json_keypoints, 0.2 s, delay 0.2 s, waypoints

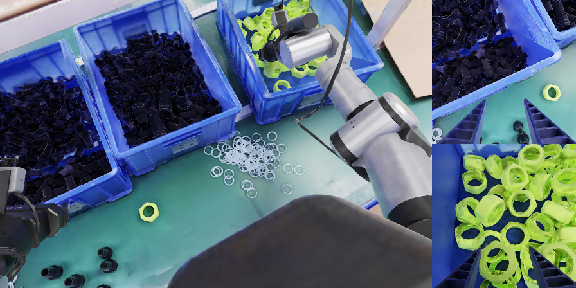R 615 -459 81, 64 -17 -75, -25 -97 1, 62. L 410 237 234, 52 -24 -82, -42 -91 0, 50. Camera 139 4 862, 33 -18 -92, -48 -88 0
{"right": {"points": [538.0, -439.2, 171.3, 624.7, -419.3, 80.8, 604.4, -499.1, 81.3]}, "left": {"points": [347.5, 266.4, 332.5, 395.0, 205.2, 234.4, 424.5, 268.9, 234.1]}}

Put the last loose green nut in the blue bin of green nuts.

{"right": {"points": [534.1, -437.4, 183.5, 620.2, -416.7, 92.6, 600.0, -496.7, 92.7]}, "left": {"points": [347.5, 266.1, 332.8, 394.8, 204.7, 234.6, 424.5, 269.3, 234.3]}}
